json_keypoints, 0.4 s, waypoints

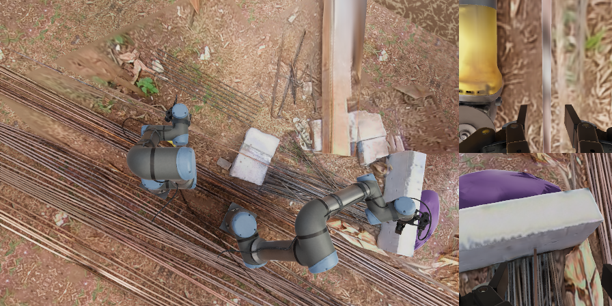R 372 -958 358, 0 -62 -79, -100 0 0, 88. L 337 268 90, 1 -4 -100, 100 4 1, 38. Camera 0 1 1686, 20 -2 -98, 45 -89 11
{"right": {"points": [372.5, -883.3, 452.5, 425.9, -957.6, 358.1, 318.3, -957.5, 358.4]}, "left": {"points": [336.2, 272.5, 209.5, 366.2, 268.8, 89.7, 307.9, 266.3, 89.4]}}

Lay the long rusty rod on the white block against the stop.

{"right": {"points": [372.4, -883.2, 452.4, 425.8, -957.5, 358.0, 318.2, -957.5, 358.3]}, "left": {"points": [336.0, 272.0, 231.9, 368.9, 268.6, 112.3, 305.4, 265.9, 111.8]}}
